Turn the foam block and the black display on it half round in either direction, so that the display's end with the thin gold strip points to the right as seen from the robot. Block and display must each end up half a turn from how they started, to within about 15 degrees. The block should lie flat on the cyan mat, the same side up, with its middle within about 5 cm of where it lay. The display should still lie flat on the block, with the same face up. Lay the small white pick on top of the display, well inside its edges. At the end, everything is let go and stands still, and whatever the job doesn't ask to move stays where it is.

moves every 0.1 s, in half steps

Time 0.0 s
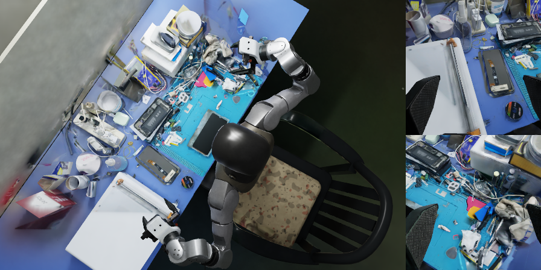C584 R526746336421561506509502600083e588740315 L462747216448558563576499564082e516746178

R492520494501488498460 L501518518498516501460
R487538489503474495460 L502538539496532501460
R483552484507464494460 L504552553494544502460
R480556481509460493460 L505556557492548502460
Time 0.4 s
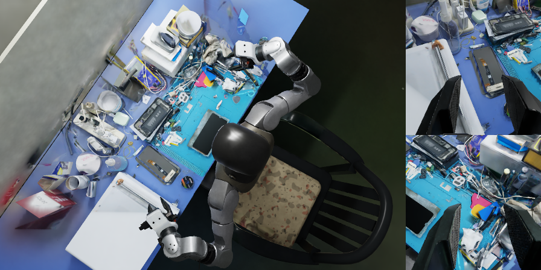C584 R524752334422562495495501600031e588741313 L463754222459558570586499551031e516747178

R483556476509460493461 L509556556492548502461
R484556473506460492477 L513556556493548504476
R488556472506462492500 L517556555493548504495
R490556470506460492500 L521556554493548504500
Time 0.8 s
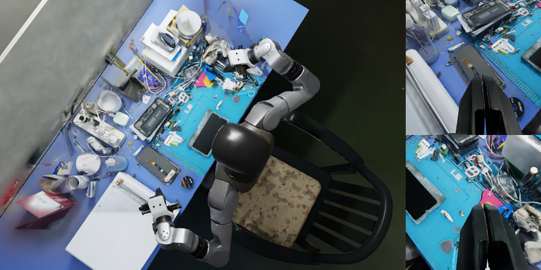C584 R522762329428566480473500596000e588743313 L465763232479561577597502525000e513749179

R493556469507460494500 L525556553492548502500
R495554466507460494500 L526556551494548502500
R496554464507460494500 L528556550494548502500
R498554461507460494500 L532556549494548502500
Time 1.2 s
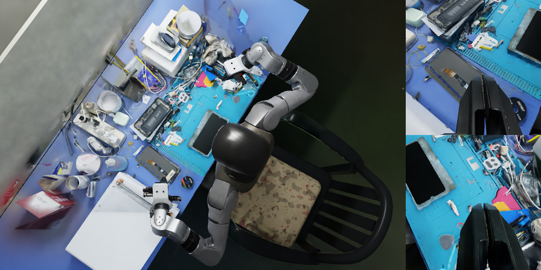C584 R521772324436570467453499588000e587744314 L470772241500563578600503497000e508749180

R501554458507458494500 L536556548494548502500
R502554456507458494500 L540556549494548502500
R506554453507458494500 L544558546494546502500
R507554450507460494500 L548558545492548502500
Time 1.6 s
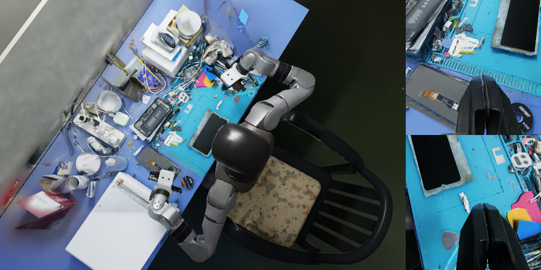C584 R522782317449574456434499575000e586746315 L476782250521565573595504470000e500750183

R510554447505460495500 L551560544492548500500
R510552447505460496500 L555560543492548500500
R510548447505462496500 L558558538493544498500
R512542453505466496500e489498511 L554550531493540498500
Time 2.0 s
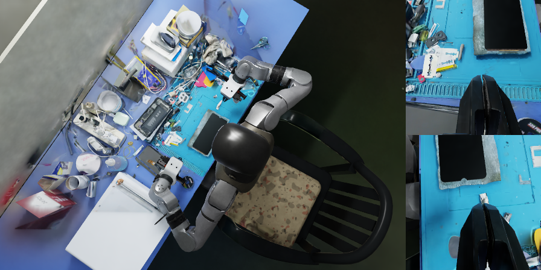C584 R525790310460576449421500561000e584747316 L483790257536568564585504448000e493755188

R511534458503470497500 L544540523494532500500
R505518472502480499500 L527524513496520501500
R502514477501484502500 L522518511497518503500
R502512479502486501500 L518512514499516502500
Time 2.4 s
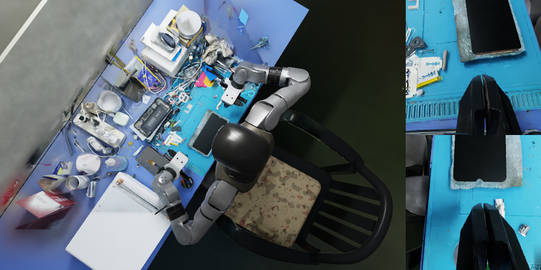C584 R527795305469578445414502551000e583747318 L489796260545569556578501437000e491759192

R502514479502486501500 L519510518501518502500
R502510479502488501500 L518510512501514502500
R499506482501488502500 L513506511501512502500
R499504482501490502500 L511504509501512504500
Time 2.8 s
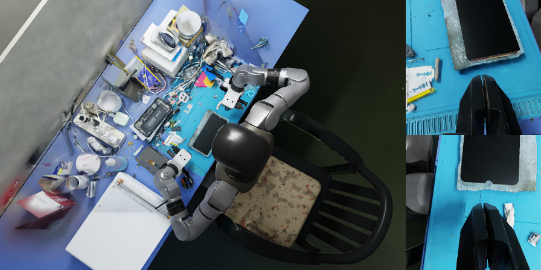C584 R528798302473579445411502546000e582748318 L492799262549570552572500431000e489762195

R498504484501490502500 L509502512503510503500
R500504485501490502500 L511502509502510501500
R498502486501490502500 L511500511502510501500e488498509
R499502488501492502500 L507498511503510503500e488494508
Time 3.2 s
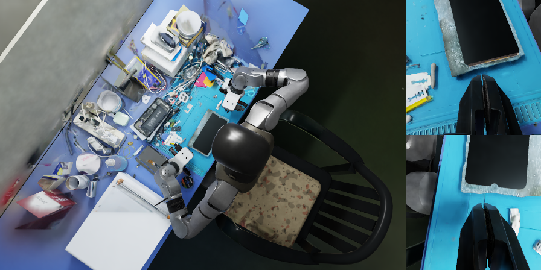C584 R528800301476579444410503543000e582748318 L494800263551571549569500427000e489762197

R497498490501494502500 L506496507502506501500
R496496493 L504494505
R494494493 L502492506
R495494495 L502492506
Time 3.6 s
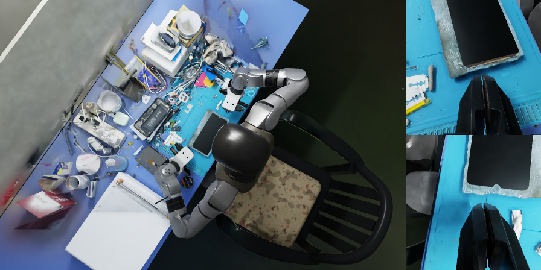C584 R528800300476579444409503542000e582748319 L495801263552571548568500427000e488762197

R495494495 L502492506
R496496495 L502492506
R497498497 L501494504
hold
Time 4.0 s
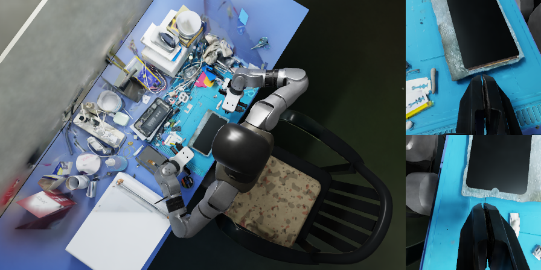C584 R528800300476579444409501541000e582749319 L495800264552570549568501426000e488762197

hold
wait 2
R503522497 L501524496
R506546492 L504548491
R505548495 L504552491
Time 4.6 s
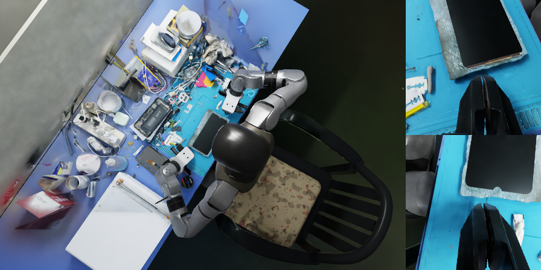C584 R528802299476579444409501541000e581750318 L495802263552570549568502426000e488763197

R505536495 L505540495
R503518495 L504522501
R500508492 L507514502
R499504488 L509508504
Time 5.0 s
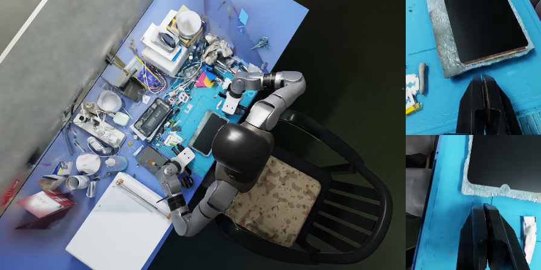C584 R528807298477579444409502540000e581752318 L495807263552570549567502426000e489765198

R496502486499500502500 L512506505498502501500
R503500487 L513506503
R507500488497502503500 L515504500
R515498486494502502500 L512502499498504501500
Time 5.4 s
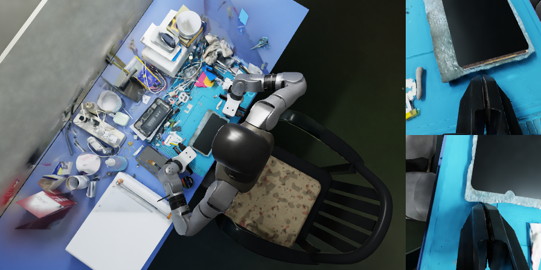C584 R529807296476578443409502541000e582752317 L497807264552571549567502426000e489765198

R515498486495502504500 L512502497498506501500
R518496483495500505500 L508504498498508501500
R519494480495500505500 L504502501498508501500
R519494478495500505500 L502502506500508500500
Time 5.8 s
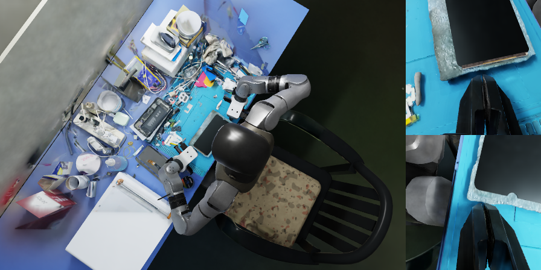C584 R533807293474576441409502542000e585751314 L497807264553571547564503423000e489765199

R518494476495502505500 L500504508498506499500
R515496473495502505500 L497506511
R515498473495500505500 L493506512498504499500
R514498469495500505500 L492506515498504499500
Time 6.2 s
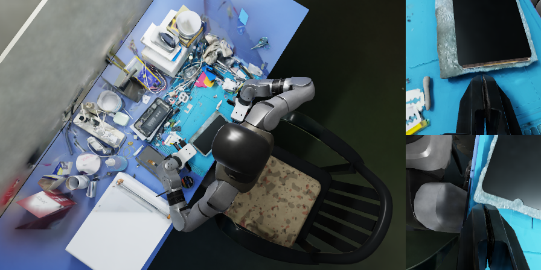C584 R536807290472575440410501543000e587749311 L496807267554571545562502422000e487766202

R516498467 L492506517498506501500
R515498463494500502500 L493504519498506501500
R513498463 L491504521
R511498466 L493504519
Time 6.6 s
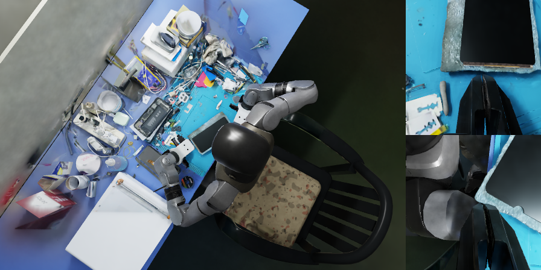C584 R538807285471573439410501543000e589748309 L494807271554571544560503420000e485767206

R510498468494500502500 L494506516498504499500
R509496479 L493504506
R511496489 L492502500
R513482494 L493488496
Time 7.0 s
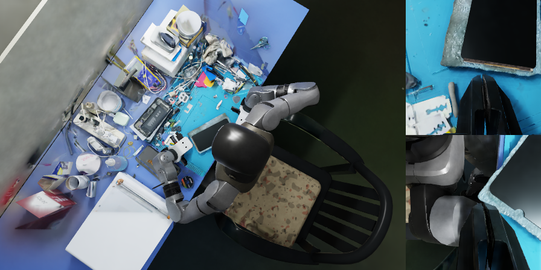C584 R540806283471573438410501543000e590747308 L493807272555572543559502419000e484767208

R512470499 L491472496e481476493
R480468510502496499500 L517468487499504498500e488474480
R448472521504490501500 L550474478501510496500
R438480525503490497500 L566482478504514493500
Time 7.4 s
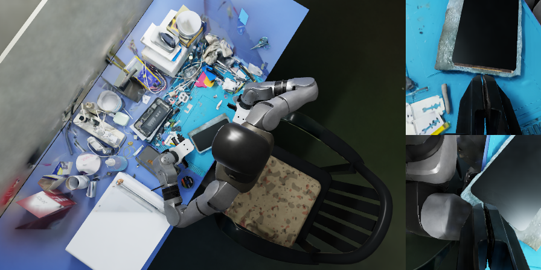C584 R534802287472574439408497540000e588747312 L496803269557571540557501418000e483764205

R444490524502490493500 L568490475504514493500
R448500521502490491500 L566498476505514495500
R452506521502490491500 L562502475503512495500
R477510513499496488500 L539504485501510498500
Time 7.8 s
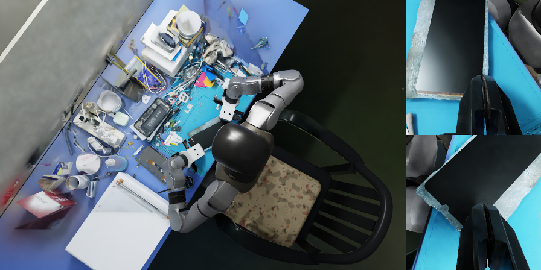C584 R523801291476577440406497533000e578753319 L507802265562569538551501414000e486764201

R484510511499496490500 L534504487501508498500
R482508509500496492500 L532506487501508498500
R476506511501496496500 L536506486501508498500
R481506507499496496500 L530506488501506498500
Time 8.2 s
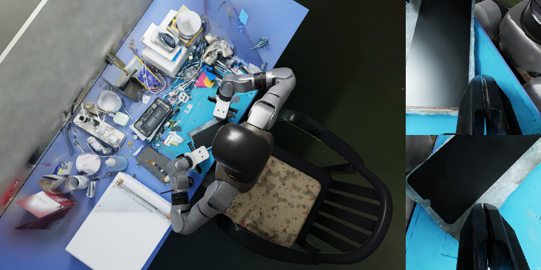C584 R519802294480578441405499531000e573756322 L511802263564568536548502412000e487764200

R487506506 L526506489
R487506506499496496500 L520504490499504498500
R489504505 L518504491
R489504505 L518504491499504498500
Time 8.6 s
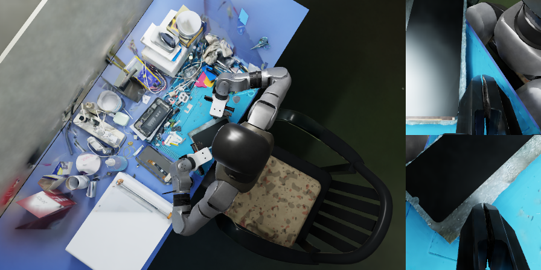C584 R516802295482578440404501529000e569757323 L514803262565567535546502411000e488764199

R491504507501498498500 L518506491
R489502507 L517504493499504498500
R491502505 L515504494
R494502502 L513504494
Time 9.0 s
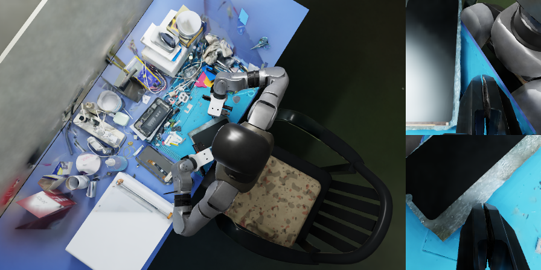C584 R515803295483578440404501528000e567758324 L515803261565567535545502411000e488764199

L511502495
L509502495
L507502496
L507502496
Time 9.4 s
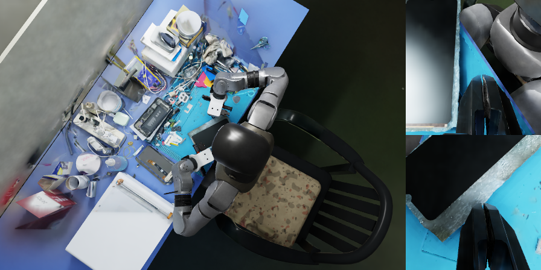C584 R515803295484578440404501528000e567758324 L516803261566567535545502411000e488764198

L507502496
L505502496
L504502499
hold
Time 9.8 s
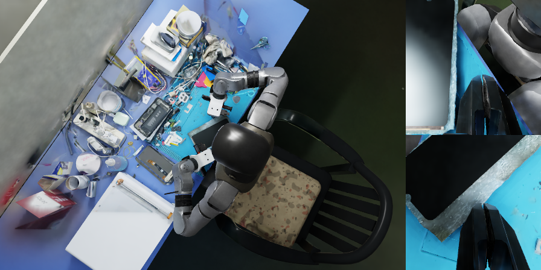C584 R515803295484578440404501528000e567759324 L516803261566567534545501411000e489764198

hold
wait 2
R492498510502498501500 L501500510
R485498521 L501498518
R488516518 L498516517
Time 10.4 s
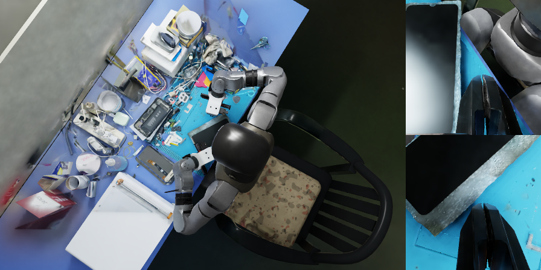C584 R513803298483579441404500527000e566759324 L517803263567566535545502411000e489765200

R498534507 L494534508
R505530496 L493530504
R507516494 L493518506
R508504490 L492506508
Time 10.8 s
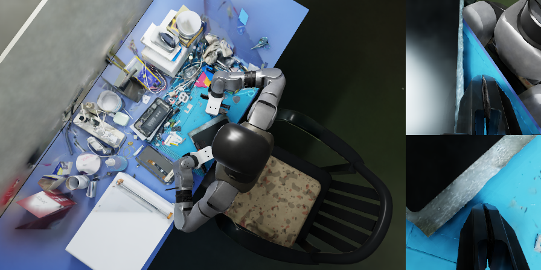C584 R514807298484579441404501527000e565760323 L517807264567566534545501411000e489767202

R511502487 L487504512
R514500490496498501500 L482502509
R517500493496496501500 L481500505
R519498495494494502500e512484505 L476498504500498500500
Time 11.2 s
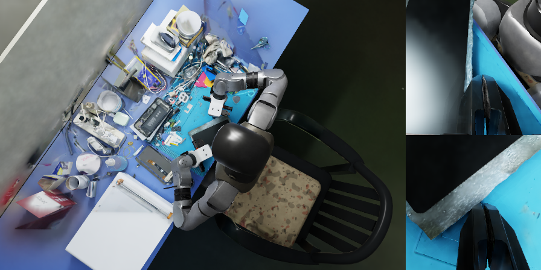C584 R516807296485578440403501526000e567760323 L514808265566567534545501411000e488767203

R523498494494492502500e514484505 L471498506501496502500
R530498488492492502500 L465498510501494502500
R532498481490490503500 L464498512501494502500
R532496479490490503500 L463498516501492502500
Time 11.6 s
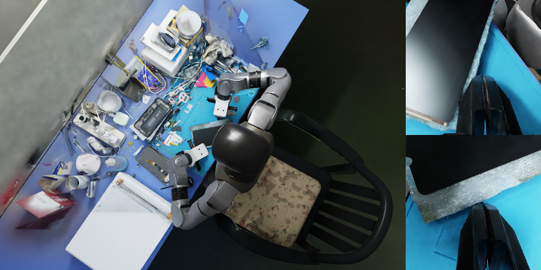C584 R521807294488576436402502521000e570758323 L510808266565567535547501412000e487767204

R527494478491490505500 L464496520501494502500
R527496476491492505500 L465496522501492502500
R524496475491490505500 L467496524501494502500
R523496471490490503500 L471496524501494502500
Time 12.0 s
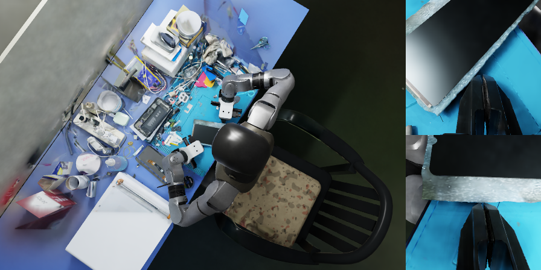C584 R526807291490572432401501516000e572757321 L505808269563568537549502413000e485767207

R523496469492490502500 L472496526499494502500
R523496465492490500500 L474498528499492502500
R521496463490490503500 L477498529498492501500
R520496461490490503500 L481498530500492500500
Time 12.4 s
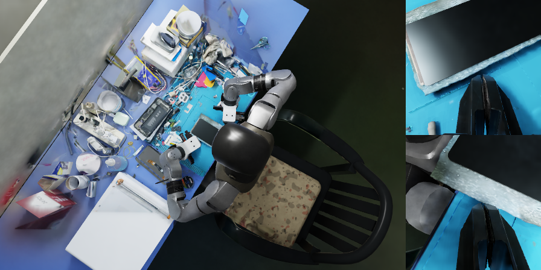C584 R529807286493570429401501510000e574757321 L502808274562569539552502415000e484768210

R520496459490490501500 L482498532499492502500
R516496458490488501500 L486496533499494502500
R513498457490490501500 L488498532499494502500
R511498458489490499500 L491498534499492502500
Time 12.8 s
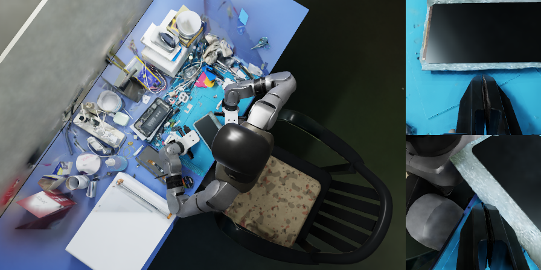C584 R531806280496566425400500505000e574759319 L501808279561569540554501416000e483769215

R511498456489490499500 L493498533499492504500
R507498457489488499500 L493498535499492504500
R504498455489488499500 L495498535499494504500
R502498462491490498500 L496498532499494504500
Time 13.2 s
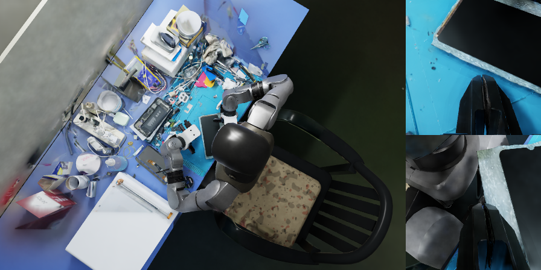C584 R530806275500563422400500500000e572762318 L502808283559569541557501418000e483770218

R501498466491492498500 L499498527499494504500
R508498477493494498500 L492496517
R515496486495496497500 L486494510
R519484493 L483478505
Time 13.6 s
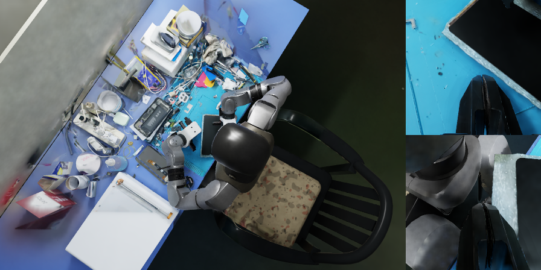C584 R531806271503561421400500497000e571763318 L502808286557571542559500419000e483770220

R519470493 L481464505
R497466519504506499500 L496460478504502499500
R477470544508514498500 L514464453505508496500
R472478549510516497500 L521472447505508496500
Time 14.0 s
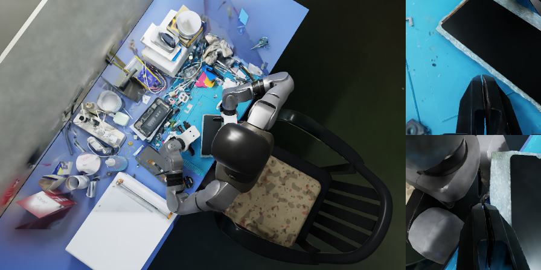C584 R529802276500565424400501501000e572759320 L502804280558570541558499418000e483768215

R467486555510518497500 L529478446507510496500
R465494561512518499500 L530484442507510496500
R468498557510518499500 L524488446508510498500
R468500558512518497500 L525490448510510497500
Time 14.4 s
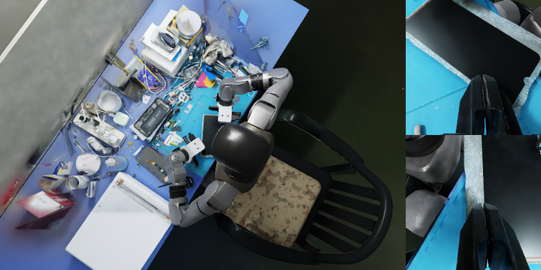C584 R523801286493570429401501511000e571757322 L507803269562568539553499415000e486766205

R470502558512518497500 L525494448510510497500
R470504558512518497500 L523496448508510498500
R483502536506512498500 L513492473508506500500
R486502531506510498500e491486513 L511494478506504498500
